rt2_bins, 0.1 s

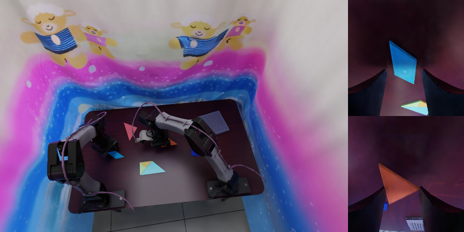R 271 -26 44, -4 -3 -100, 100 6 -5, 48. L 243 282 22, 0 -1 -100, 78 -62 0, 51. Camera -162 -41 1000, 53 -3 -85, -10 -100 -2

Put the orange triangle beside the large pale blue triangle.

0 122 131 128 129 128 122 126 128 128 128 128 128 128 106
